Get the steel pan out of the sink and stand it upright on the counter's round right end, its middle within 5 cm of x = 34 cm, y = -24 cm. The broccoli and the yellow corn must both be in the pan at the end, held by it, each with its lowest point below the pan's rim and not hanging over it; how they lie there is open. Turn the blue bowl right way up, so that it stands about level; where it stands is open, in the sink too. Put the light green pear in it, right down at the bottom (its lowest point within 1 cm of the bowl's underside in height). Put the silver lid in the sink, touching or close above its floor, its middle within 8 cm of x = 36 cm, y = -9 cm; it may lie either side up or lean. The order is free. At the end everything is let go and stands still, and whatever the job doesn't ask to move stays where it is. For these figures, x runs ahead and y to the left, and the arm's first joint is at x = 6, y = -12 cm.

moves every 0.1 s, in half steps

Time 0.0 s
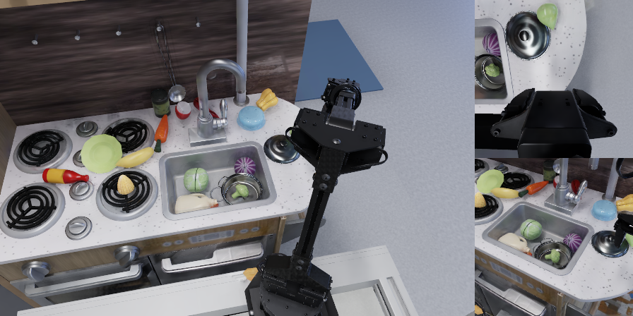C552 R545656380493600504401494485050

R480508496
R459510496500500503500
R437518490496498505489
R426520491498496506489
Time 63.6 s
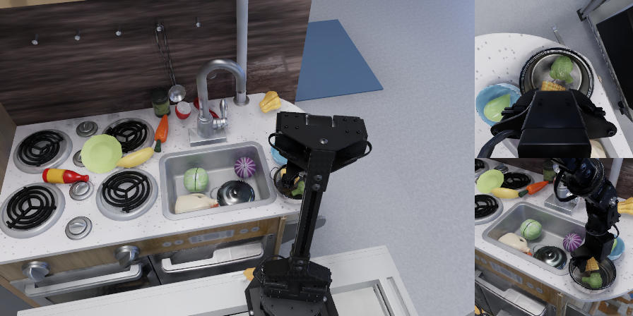C552 R528672371501600501530498595039

R500508497
R500508497
R498486499
R500464500
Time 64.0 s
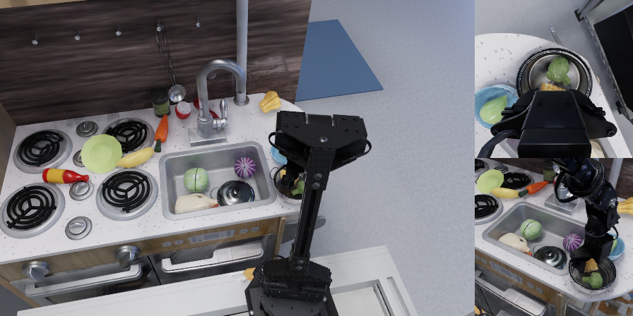C552 R528673370501600498530502595039

R500438503502502501506
R502420507504502501506
R502422513506502500510
R502436510506500500507
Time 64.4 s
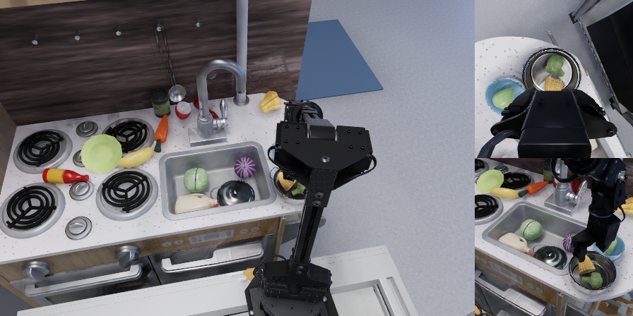C552 R528661370500600496531503595048

R500464506
R500484503
R500494500
R500494500
R500494503
R500494503
hold
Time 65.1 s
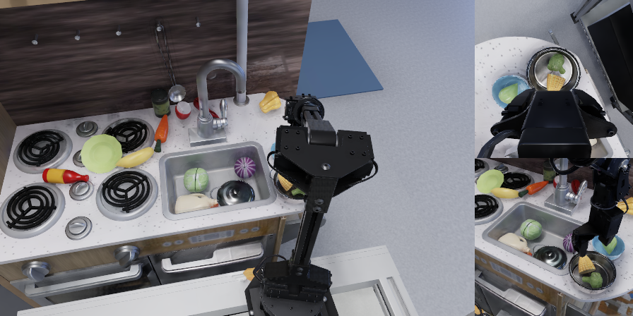C552 R528658371500600498531502595049

hold
hold
hold
hold
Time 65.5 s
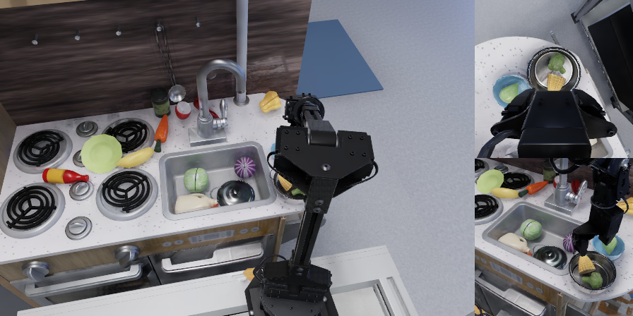C552 R528658371500600498531502595049

hold
hold
hold
hold
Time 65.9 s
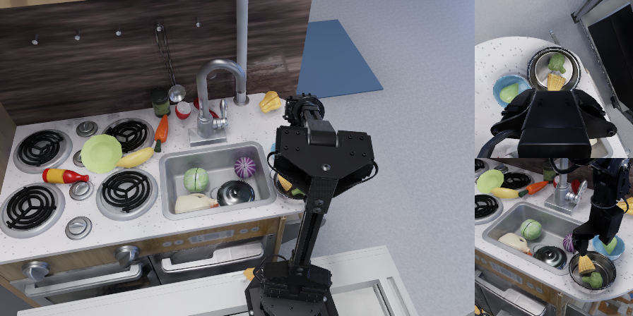C552 R528658371500600498531502595049

hold
hold
hold
hold
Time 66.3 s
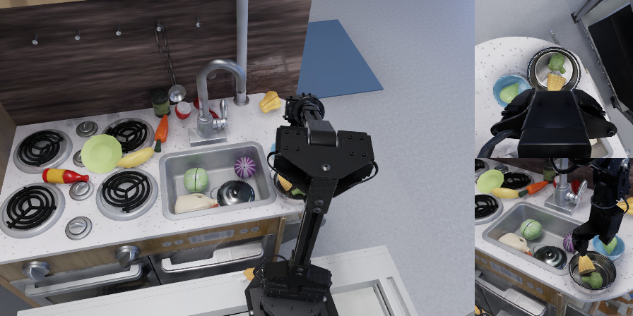C552 R528658371500600498531502595049

done
